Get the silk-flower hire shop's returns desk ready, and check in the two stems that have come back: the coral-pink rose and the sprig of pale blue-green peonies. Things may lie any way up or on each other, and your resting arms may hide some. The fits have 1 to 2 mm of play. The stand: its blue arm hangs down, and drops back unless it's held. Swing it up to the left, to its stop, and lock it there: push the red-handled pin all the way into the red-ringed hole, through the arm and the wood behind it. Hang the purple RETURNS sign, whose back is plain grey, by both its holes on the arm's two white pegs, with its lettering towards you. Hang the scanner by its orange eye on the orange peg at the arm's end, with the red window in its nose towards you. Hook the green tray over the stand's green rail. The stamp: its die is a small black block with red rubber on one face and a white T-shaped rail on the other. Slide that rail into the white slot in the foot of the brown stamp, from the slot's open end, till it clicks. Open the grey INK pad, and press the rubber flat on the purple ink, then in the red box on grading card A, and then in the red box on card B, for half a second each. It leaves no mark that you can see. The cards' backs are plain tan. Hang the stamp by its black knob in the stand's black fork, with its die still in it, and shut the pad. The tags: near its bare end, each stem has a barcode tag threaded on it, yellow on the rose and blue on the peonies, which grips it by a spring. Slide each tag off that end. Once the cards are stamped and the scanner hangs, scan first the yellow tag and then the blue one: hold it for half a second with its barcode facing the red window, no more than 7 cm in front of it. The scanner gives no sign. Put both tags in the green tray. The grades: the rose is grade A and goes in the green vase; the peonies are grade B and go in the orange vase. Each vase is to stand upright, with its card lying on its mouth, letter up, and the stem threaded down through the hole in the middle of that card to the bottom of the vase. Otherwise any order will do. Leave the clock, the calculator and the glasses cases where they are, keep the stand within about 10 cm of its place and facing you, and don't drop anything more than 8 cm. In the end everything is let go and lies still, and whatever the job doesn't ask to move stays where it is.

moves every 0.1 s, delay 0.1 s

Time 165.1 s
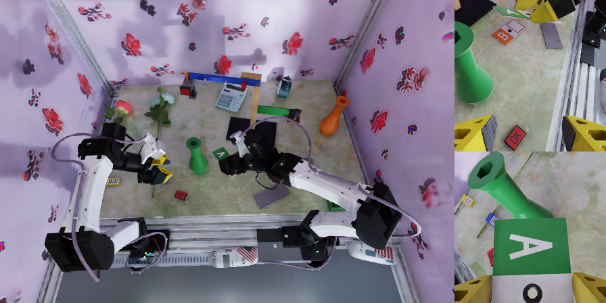C559 R496694355434562542571534561058 L454677341578561514530483406050

R516569497504510468490 L499506486494503503500
R517566497504509470490 L501504486493501501500
R518562497504509472490 L502503487492501500500
R518546498502507480490 L502503487492501499500
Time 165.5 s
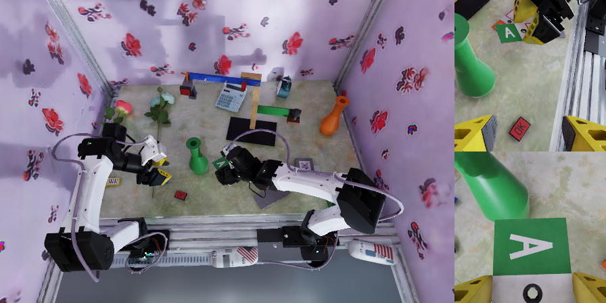C559 R496711354455574550581510558058 L453679341575564513529486405050

R515540498502506486490 L503502487492500498500
R512535498501505490490 L502502489493500498500
R509536496500504492490 L502501491494500498500
R508535494499503494490 L502501494496500499500
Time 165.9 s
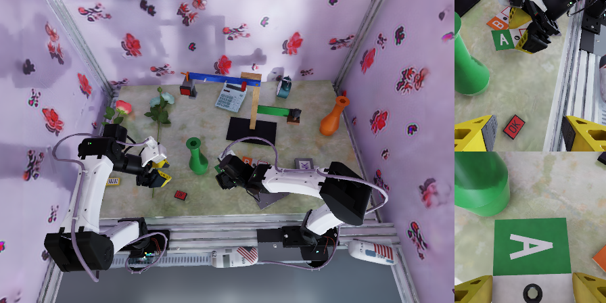C559 R496719355465577553583499556058 L453679339576565510528481406050

R508530494498503496490 L502501496497500499500
R508527495498503497490 L502501498
R507525494498503497490
R508525493497503497490
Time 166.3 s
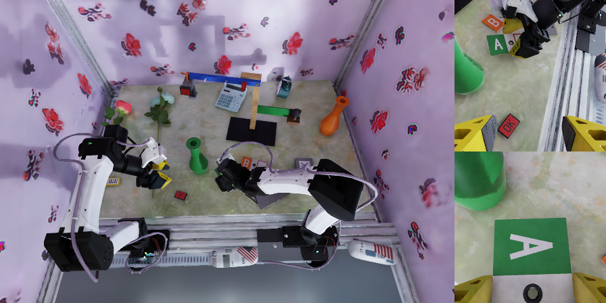C559 R496723356466577554583498556058 L453679338576565509528480406050

R509522493497503497490
R510523493497503497490
R510524492497503497490
R511524492497502496490
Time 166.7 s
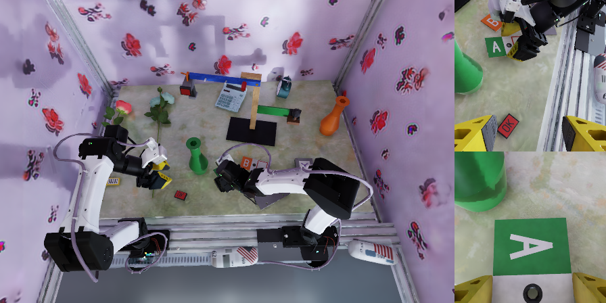C559 R495725356465576555583498555058 L453679337576565508528479406050

R511522491497502496490
R511518492497502496490
R512517492497502496490
R512518492496502495490
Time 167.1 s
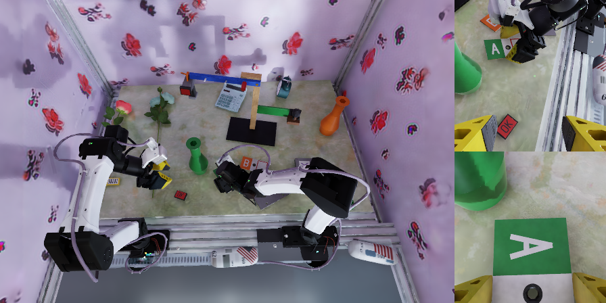C559 R494726356465576555583499555058 L453679337576564508528478407050

R513518492496502495490
R511516492497502496490
R509511494498502497490
R505505497
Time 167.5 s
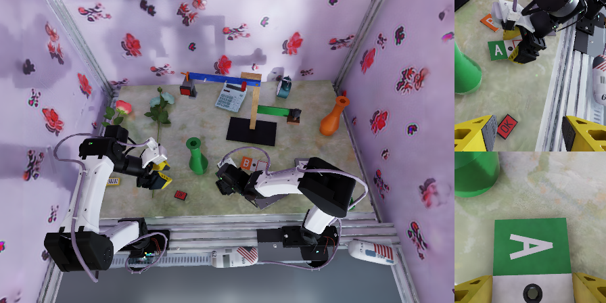C559 R497730354468578554584497554058 L453679337576564508528478407050

R502501500
hold
hold
hold
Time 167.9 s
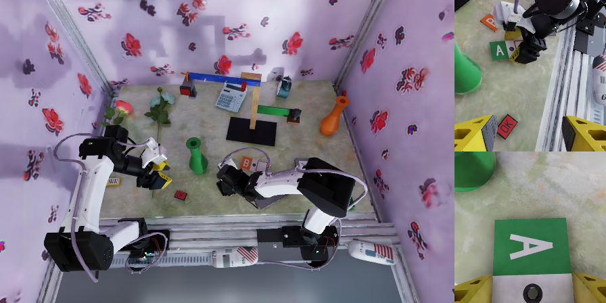C559 R497731354469578554585497553058 L453679337576564508528478407050

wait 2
R501502500
R501504500
R500506500
R500508501499499499490
R499506501
R498504501
